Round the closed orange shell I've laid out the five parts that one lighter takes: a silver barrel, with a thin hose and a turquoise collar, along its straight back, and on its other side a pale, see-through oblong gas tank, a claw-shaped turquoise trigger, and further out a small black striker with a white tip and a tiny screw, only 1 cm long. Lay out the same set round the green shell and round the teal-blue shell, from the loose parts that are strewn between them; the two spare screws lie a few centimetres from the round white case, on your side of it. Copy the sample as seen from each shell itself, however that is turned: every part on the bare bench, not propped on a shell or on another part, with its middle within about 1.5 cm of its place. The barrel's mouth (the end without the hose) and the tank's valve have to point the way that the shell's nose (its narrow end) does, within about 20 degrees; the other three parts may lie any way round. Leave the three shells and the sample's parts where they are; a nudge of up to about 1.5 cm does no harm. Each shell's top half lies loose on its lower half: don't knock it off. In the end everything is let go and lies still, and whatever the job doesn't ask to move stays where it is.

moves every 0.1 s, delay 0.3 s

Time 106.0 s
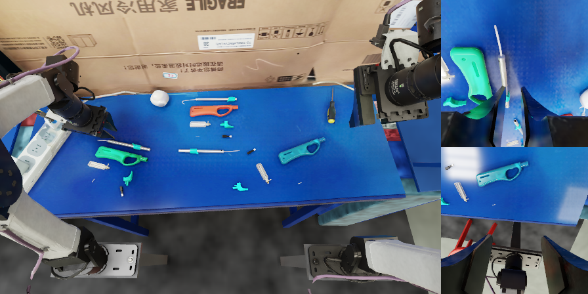C566 R569618317492593537599503515061 L417665338501599512523488597019

R471526504501498500491 L490455484502516507500
R470527504501497500491 L488458481501516508500
R469528505500497500494 L487461479499516509500
R468531505499497499500 L488463478498517509500
R467534506497497499500 L487462479498518510500
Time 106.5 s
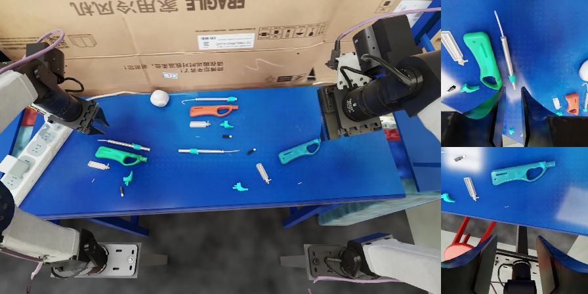C566 R557629316488594533597504524044 L416652334500599515538486591019

R468535505497497499500 L486463479499517509500
R468535505497497499500 L486464480500516509500
R468535504497497498500 L487465481500515509500
R467534504497497498500 L488466483500514508500
R468536503496497498500 L489469486501512507500
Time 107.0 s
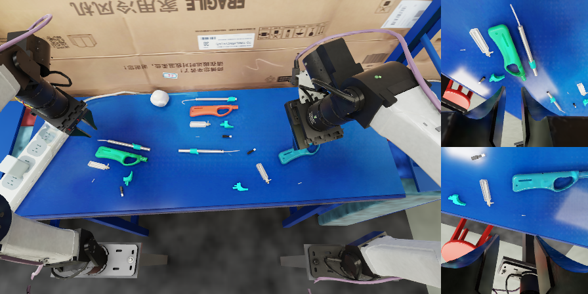C566 R544641316486595527595505532043 L413643328496599510557494582019

R469537502496497497500 L490472487502510507500
R471537501496497497500 L490474488502509507500
R481527501497498498500 L492477491503506506500
R485524501497499498500 L493480495504503505500
R487522500497499498500 L494484496504502505500
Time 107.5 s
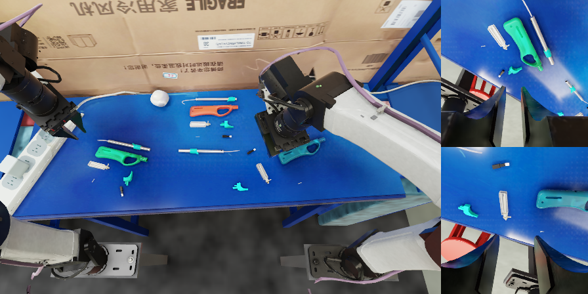C566 R530654316486597519592506539043 L411637324494600507569499572019

R486524498496499497500 L494484498505501504500
R487522497496498497500 L494484499505500504500
R489516499497499498500 L494484499505500504500
R492513500498500498500 L495484500505500504500
R494511500498500498500 L495485500506500504500
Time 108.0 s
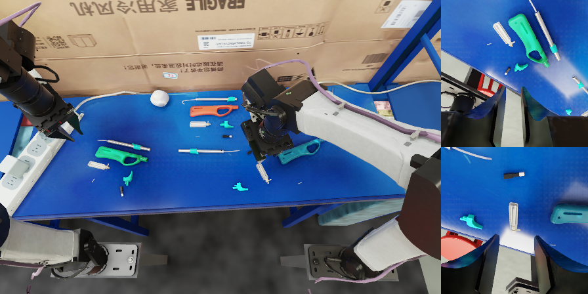C566 R527662316488598515591505541043 L410636323493600506571501570019

R495511500498500498500 L495485500506500504500
R496511500498500498500 L495485500506500504500
R496511499497501498500 L495485500505500504500
R496511499497500498500 L495485500506499504500
R496508499 L495485500506499504500
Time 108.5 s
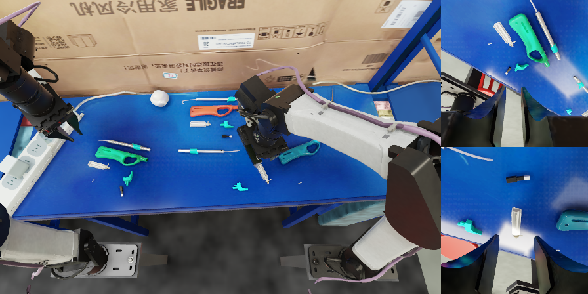C566 R526666315490599512591504542043 L410636323493600506571501570019

R496505500 L495485500506499504500
R495502500 L495485500506499504500
R495502500 L495485500506499504500
R495502500 L495487500505499504500
R495502500 L496492501503500503500
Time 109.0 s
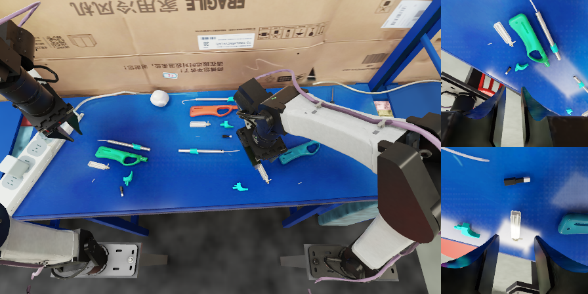C566 R526668315492599510591504542043 L410636322493600506571500570019

R495502500 L498497501
R496502500
R497501500
hold
hold
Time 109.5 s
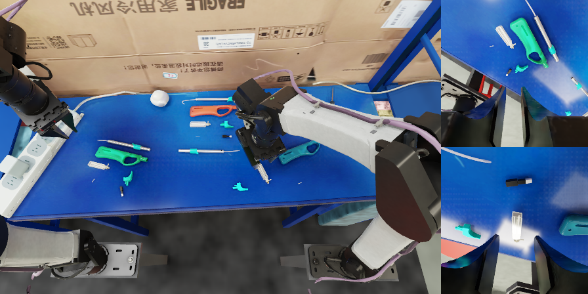C566 R525668315492599509591504542043 L409632322490599511571499570019

hold
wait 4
R502509496497500498500
R504517493495499496500
R505522491493499494500
R505522490493499494500
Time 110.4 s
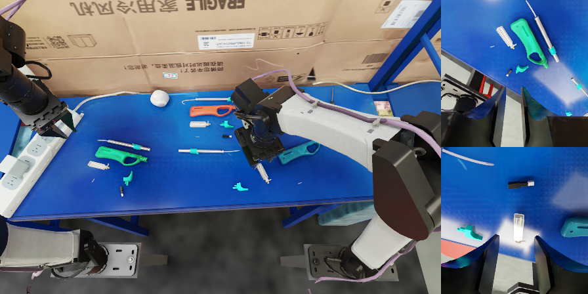C566 R525669315492599509591504542043 L409632322490599511571499570019

R505518492495499495500
R504514495496500497500
R504510496497500498500
R504508497498500498500
R504507497
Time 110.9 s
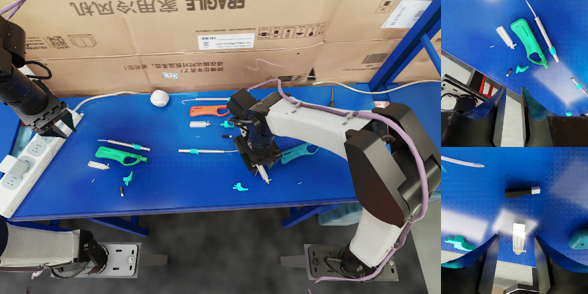C566 R526677312498600501591501542043 L409632322490599511571499570019

R504507497
R504507497498500498460
R504507497498500498460
R503507496498500499476
R503507495497500499488
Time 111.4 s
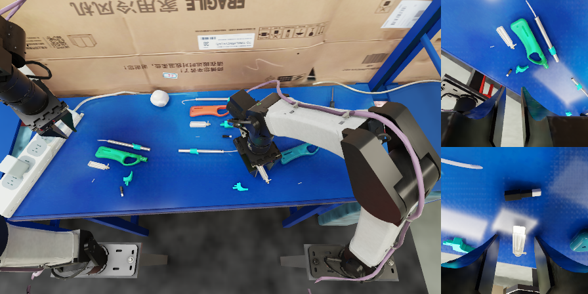C566 R526677312499600501591500542024 L409632322490599511571500570019

R503507495497500499488
R503507495497500499488
R499491502502500503490
R495474508507500507490
R493466510510500509490
R491458512512500511490
R492451512514498512490
R495451510514496512490
R501459507512488508490
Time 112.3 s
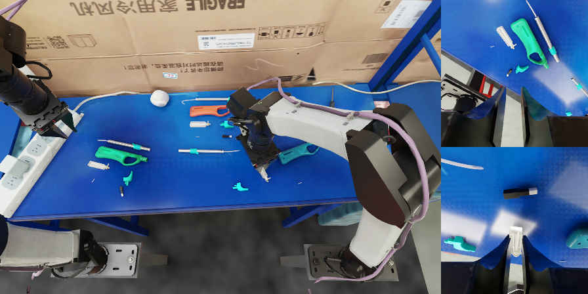C566 R525673314496600506591501543012 L409632322490599511571500570019

R507469504510481504490
R513482501507476499490
R517491498505473496490
R520494497504472495490
R522496495504471494490
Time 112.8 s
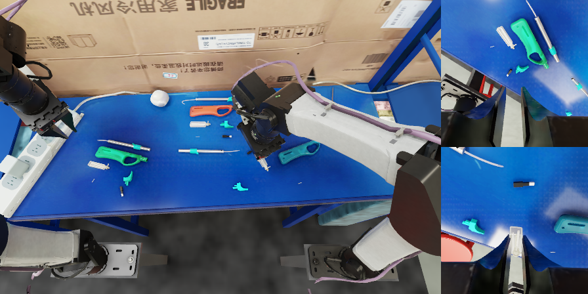C566 R524661317487598517585502553012 L409632322490599511571500570019

R522495495504470494490
R522494495505470494490
R522493496505470495490
R522492497506470495490
R521492498507470495490
